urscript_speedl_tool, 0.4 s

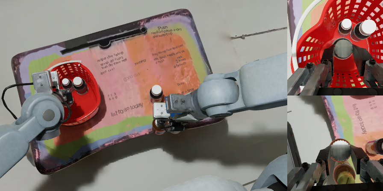R 48 1066 211, -41 91 -3, -7 0 100, 32. L -254 1074 302, -9 91 41, 98 0 20, 28. Camera 1204, 0 96 27, 100 0 0

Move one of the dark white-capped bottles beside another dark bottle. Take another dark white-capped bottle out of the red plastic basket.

speedl(in_tool([0.020, 0.006, -0.023, -0.03, 0.00, 0.08]), a=5) # right
rq_move(255) # right
speedl(in_tool([0.001, 0.014, -0.030, 0.00, 0.00, 0.00]), a=5) # left
rq_move(255) # left
